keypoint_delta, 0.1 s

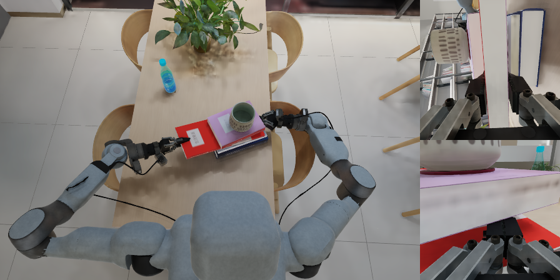R 162 1034 539, -100 -1 9, 9 0 100, 0. L -110 1004 419, 91 23 34, -21 97 -8, 20. Camera 1141, -1 92 39, 100 1 0

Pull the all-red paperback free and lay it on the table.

R500500500 L473498490503483501495522498
